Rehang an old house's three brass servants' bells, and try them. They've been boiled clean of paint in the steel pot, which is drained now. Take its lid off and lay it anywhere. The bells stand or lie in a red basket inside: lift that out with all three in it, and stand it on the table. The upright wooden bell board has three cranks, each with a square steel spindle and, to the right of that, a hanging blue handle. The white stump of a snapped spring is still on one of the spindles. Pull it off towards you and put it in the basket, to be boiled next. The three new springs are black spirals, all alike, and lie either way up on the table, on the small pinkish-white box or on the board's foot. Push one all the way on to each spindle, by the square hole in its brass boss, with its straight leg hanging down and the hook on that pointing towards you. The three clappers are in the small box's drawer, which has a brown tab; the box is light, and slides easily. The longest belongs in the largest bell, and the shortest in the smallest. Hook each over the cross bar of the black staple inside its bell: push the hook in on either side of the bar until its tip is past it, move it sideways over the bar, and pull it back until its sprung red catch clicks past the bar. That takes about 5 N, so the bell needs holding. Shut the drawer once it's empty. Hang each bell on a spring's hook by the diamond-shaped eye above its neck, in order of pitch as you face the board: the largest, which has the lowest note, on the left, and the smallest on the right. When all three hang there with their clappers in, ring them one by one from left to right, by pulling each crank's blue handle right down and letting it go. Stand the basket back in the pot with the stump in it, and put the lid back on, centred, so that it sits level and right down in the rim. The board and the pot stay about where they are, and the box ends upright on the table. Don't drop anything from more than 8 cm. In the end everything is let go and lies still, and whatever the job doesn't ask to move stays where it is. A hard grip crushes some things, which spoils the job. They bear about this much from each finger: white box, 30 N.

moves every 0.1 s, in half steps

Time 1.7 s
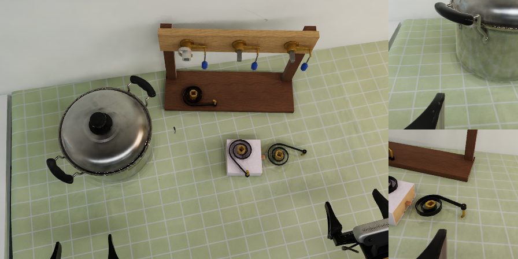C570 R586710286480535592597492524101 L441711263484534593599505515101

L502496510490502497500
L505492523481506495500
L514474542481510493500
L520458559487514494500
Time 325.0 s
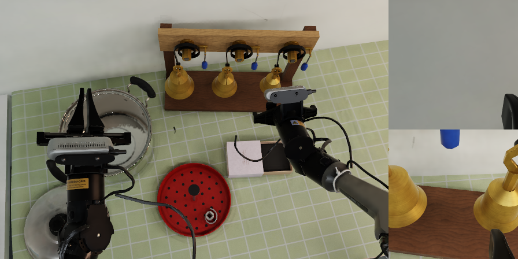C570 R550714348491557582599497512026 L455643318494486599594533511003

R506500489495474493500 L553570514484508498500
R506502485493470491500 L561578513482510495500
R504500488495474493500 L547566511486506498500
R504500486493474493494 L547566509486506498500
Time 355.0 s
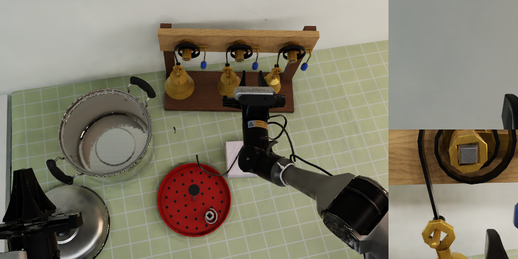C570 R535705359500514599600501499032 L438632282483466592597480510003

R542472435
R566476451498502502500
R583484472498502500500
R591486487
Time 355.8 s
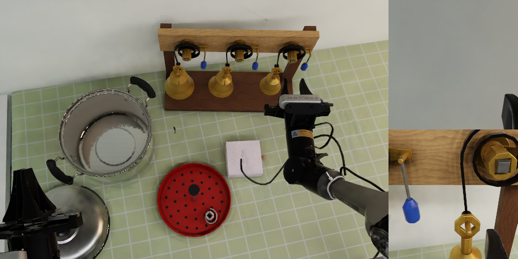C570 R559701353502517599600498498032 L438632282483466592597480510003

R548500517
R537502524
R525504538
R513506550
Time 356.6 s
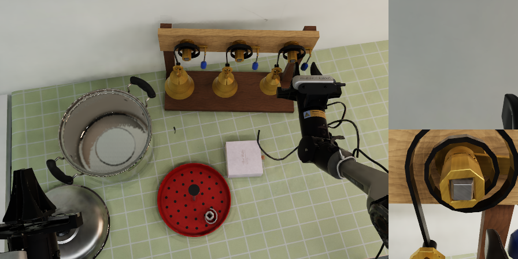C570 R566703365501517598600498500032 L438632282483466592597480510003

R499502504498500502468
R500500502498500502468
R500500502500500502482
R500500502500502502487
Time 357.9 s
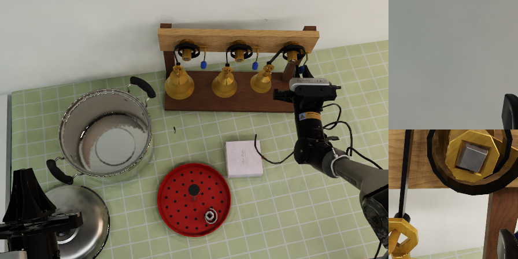C570 R565707365501518598600501499013 L438632282483466592597480510003

R500524500
R498528500
R498532500
R498530500497498493490
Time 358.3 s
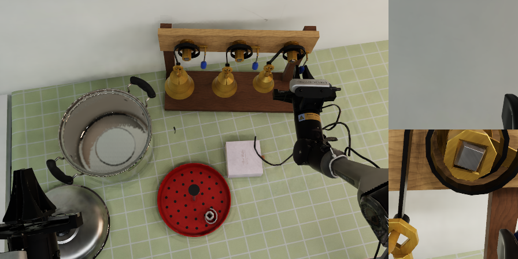C570 R565707365501515599600502498013 L438632282483466592597480510003

R498530500495498493490
R498530500495498493490
R498530500495498493490
R498530500495498493490
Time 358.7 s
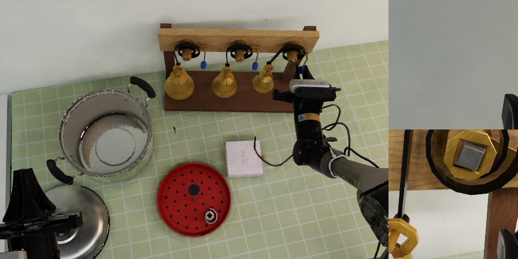C570 R565707365501515599600502498013 L438632282483466592597480510003

R498530500495498495490
R498530500493498495490
R498530500493498495490
R498532500493498493490
R498532500493498493490
R498530500493498493490
R498530500493498493490
R498532500493496493490
R498532500493498493490
R498530500493498495490
R498530500493496493490
R498532500493498493490
R498532500493498495490
R498530500493498493490
R498532500493498493490
R498532500493498493490
R498530500493498493490
R498530500493498495490
R498532500493496495490
R498532500493498493490
R498532498493498493490
R498530498493498493490
R498530500493498493490
R498532500493496493490
R498532500493496493490
R500532498493498493490
R500532498493498493490
R498530500493498493490
R498530500493498493490
R498532498493498493490
R498532498493498493490
R498530500493498493490
R498530500493498493490
R498532498493498493490
R498532498493498493490
R498530500493498493490
R498532500493498493490
R498530498493498493490
R498530498493498493490
R498532500493498493490
R498532500493498493490
R498532498493498493490
R498530498493498493490
R498532500493498493490
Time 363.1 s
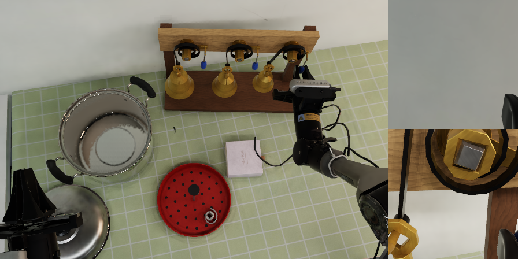C570 R565707365501514599600502498013 L438632282483466592597480510003

R498532500493496493520
R498532498493498493520
R498530498493498493515
R499508496
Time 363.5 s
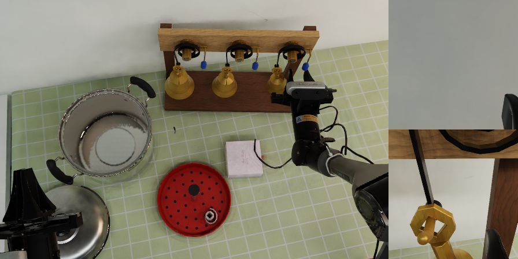C570 R564712365501519598600499499032 L438632282483466592597480510003

R501492496
R500492498
R500492498
R500492498
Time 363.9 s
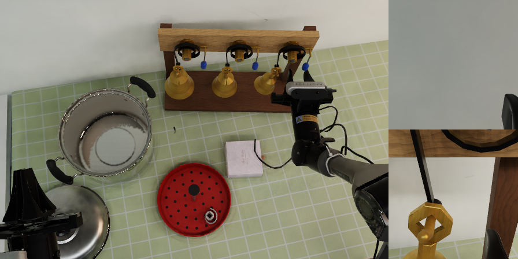C570 R564713365501519598600499499032 L438632282483466592597480510003

R500492498
R500492498
R500492500
R499484478
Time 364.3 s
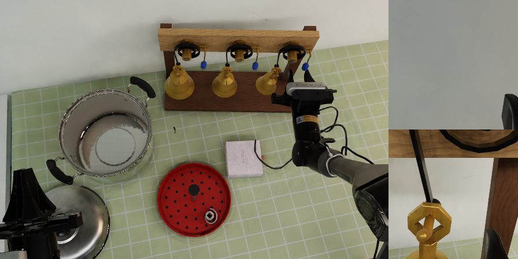C570 R565712365501519598600498499032 L438632282483466592597480510003

R501478454
R501476441
R501478441
R503488464 L512518504493506503500
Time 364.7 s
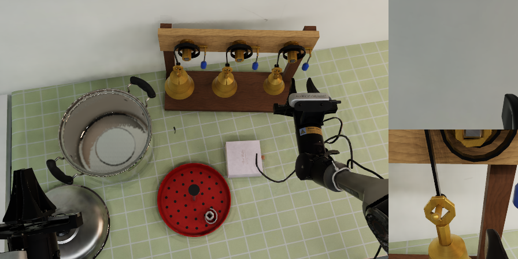C570 R564708356500517598600498501032 L438633282483466592597480510003

R505496482 L523534507485510504500
R505500495 L539556512475518506500
R504502499 L549566511469522507500
R504502499 L542552504477520507500
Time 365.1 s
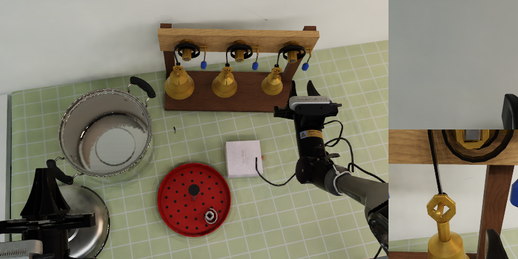C570 R564707355500517598600498501032 L443642285492479597599484505003

R504502501 L544554502475520508540
R504502501 L548558503473522508540
L538546502479518507530
L540550500475518506511
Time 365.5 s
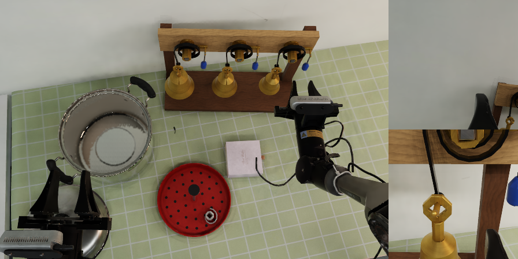C570 R565708355501518598600498499032 L450651286502494600599489497046

L546556501473520508500
L538544500477516507500
L542548502477518507500
L548556505473518508500
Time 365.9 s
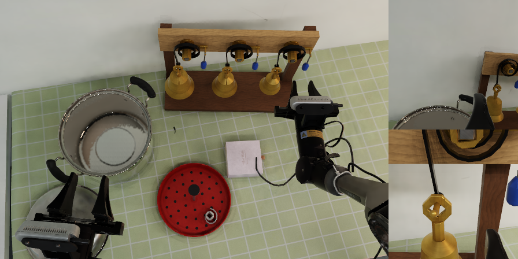C570 R565708355501518598600499499032 L456660286512509599599492488048

L542546504477516507500
L544550502475514506500
L548552501473514508500
L542544502477512507500
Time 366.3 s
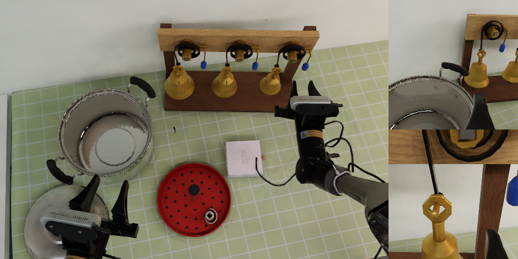C570 R565708355501518598600499499032 L463671287521526594598494479048

L544546500476510509500
L548548501475510508500
L546544501477508507500
L546546501477508507500
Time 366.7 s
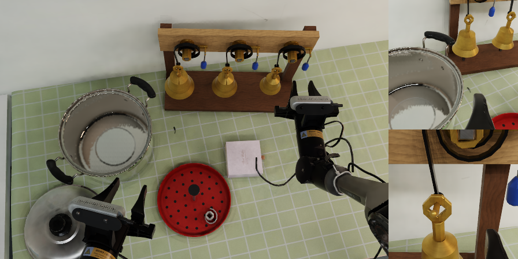C570 R565708355501518598600499499032 L470680287525541587597496474048

L553548500477508507500
L555550498476510509500
L557550496476508509500
L562550493479508507500
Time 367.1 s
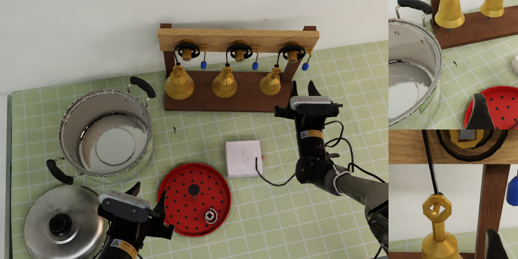C570 R565708355501518598600499499032 L480690286527556579595498469048

L564548493479506507500
L545528497487504504500
L539524496489502504500
L537524495489502504500
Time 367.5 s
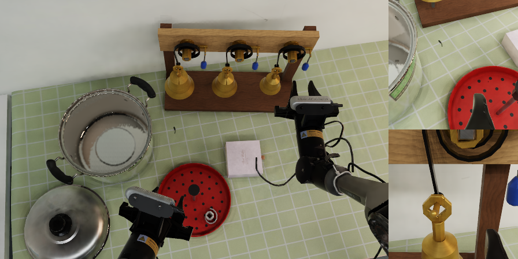C570 R565708355501518598600499499032 L487699285526565571594499466048

L539522496492502503500
L533520497492502503500
L529514496494502501500
L518504499
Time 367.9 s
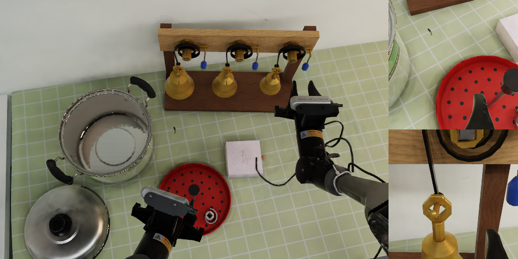C570 R565708355501518598600499499032 L492703284525569567594500465048

L516502498498500500500
L514502498498500502500
L516504498
L516504498498500502500
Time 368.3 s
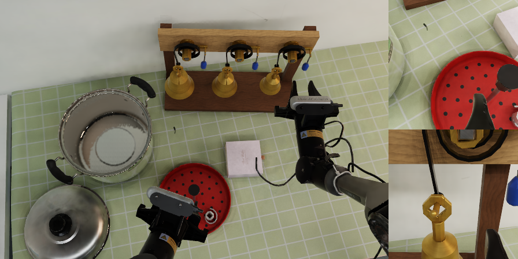C570 R565708355501518598600499499032 L494705283524571566594500465048

L516504498
L516502498498500502500
L512498500
L508494501
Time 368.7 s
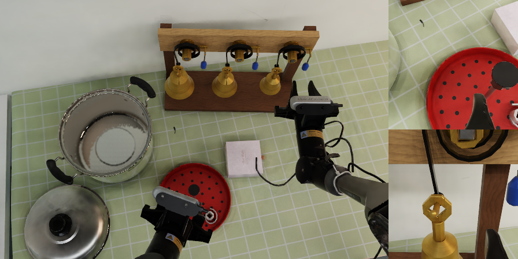C570 R565708355501518598600499499032 L496707283523573565594501465048

L504492501
L504492501
L504492501
L504492501
L504494501
L502498498
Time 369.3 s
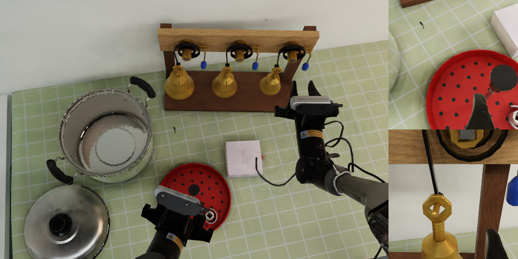C570 R565708355501518598600499499032 L496706283524572565594501465048

hold
hold
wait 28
L506518515
L512534530
